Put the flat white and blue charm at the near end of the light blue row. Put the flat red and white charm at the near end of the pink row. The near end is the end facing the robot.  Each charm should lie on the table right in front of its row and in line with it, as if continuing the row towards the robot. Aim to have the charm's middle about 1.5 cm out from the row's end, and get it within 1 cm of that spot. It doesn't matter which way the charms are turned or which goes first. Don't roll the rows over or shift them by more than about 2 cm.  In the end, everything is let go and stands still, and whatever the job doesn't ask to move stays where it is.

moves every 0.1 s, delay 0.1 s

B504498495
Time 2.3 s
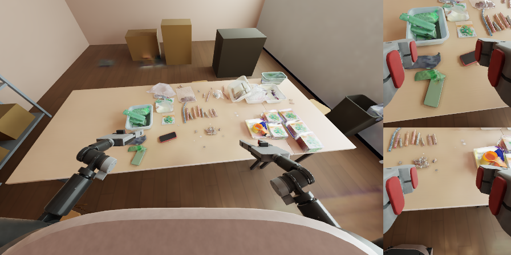C552 R599687365498567574600501501103e605625228 L398686385501567574600500498104e394622249 E500552

R502501500 B509495491
R502501500 B513492488
R502501499 B516490486
B516489485
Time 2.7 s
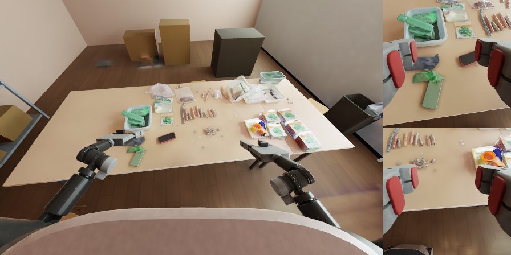C552 R599687365498567574600501501105e605625228 L398686385501567574600500498106e394622248 E500552

B516489484
B516489484
B516489484
B517489484
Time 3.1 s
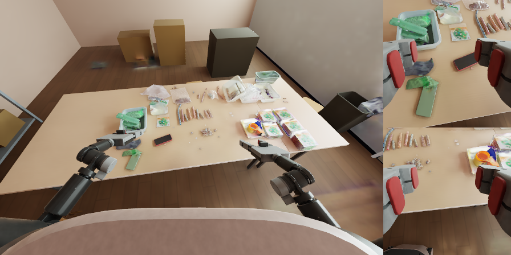C552 R599687365498567574600501501105e605625228 L398686385501567574600500498106e394622248 E500552

B517489484
B517489484
B517489484
B516489484
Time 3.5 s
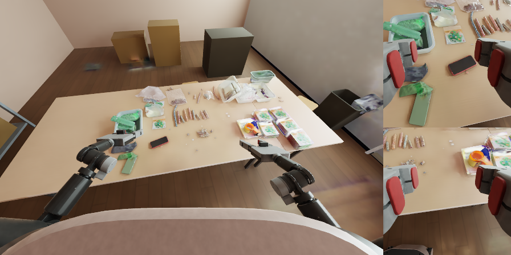C552 R599687365498567574600501501105e605625228 L398686385501567574600500498106e394622248 E500552

B516489484
B516489484
B516489484
B517489484
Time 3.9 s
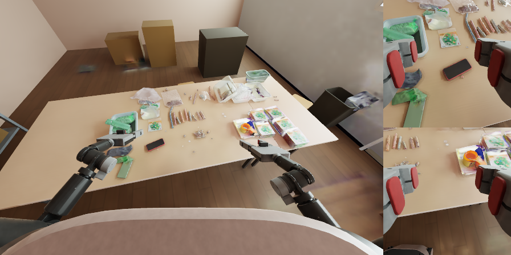C552 R599687365498567574600501501105e605625228 L398686385501567574600500498106e394622248 E500552

B517489484
B517489484
B517489484
B516489484
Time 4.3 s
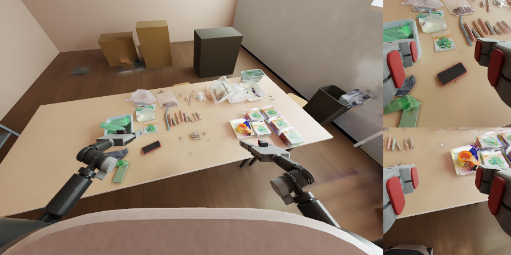C552 R599687365498567574600501501105e605625228 L398686385501567574600500498106e394622248 E500552

B516489484
B516489484
B517489484
B517489484
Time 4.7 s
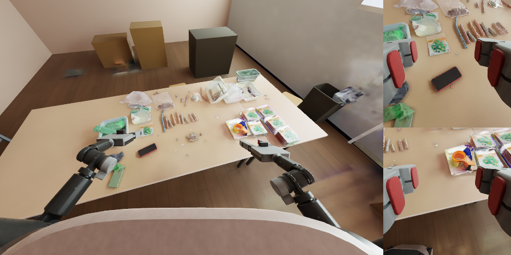C552 R599687365498567574600501501105e605625228 L398686385501567574600500498106e394622248 E500552

B517489484
B517489484
B516489484
B516489483
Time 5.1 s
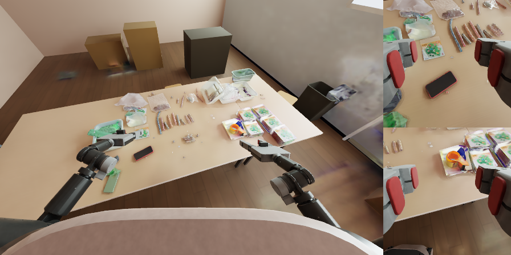C552 R599687365498567574600501501105e605625228 L398686385501567574600500498106e394622248 E500552

B516489484
B517490483
B517490483
B517490484
